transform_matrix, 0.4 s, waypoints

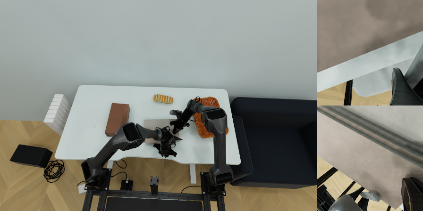R 298 -108 76, -41 41 -82, 21 -83 -52, 0. L 156 -49 38, -16 -1 -99, -41 -91 8, 14. Camera -159 -10 1138, 52 1 -85, 4 -100 1
right matrix: 0.887 0.210 -0.411 0.298 0.384 -0.828 0.408 -0.108 -0.255 -0.519 -0.816 0.076; gripper: 0.000
left matrix: 0.900 -0.405 -0.160 0.156 -0.412 -0.911 -0.013 -0.049 -0.140 0.078 -0.987 0.038; gripper: 0.014

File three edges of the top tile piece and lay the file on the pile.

right matrix: 0.897 0.215 -0.387 0.302 0.374 -0.835 0.404 -0.108 -0.236 -0.507 -0.829 0.073
left matrix: 0.904 -0.391 -0.171 0.164 -0.401 -0.915 -0.030 0.049 -0.145 0.096 -0.985 0.042; gripper: 0.007
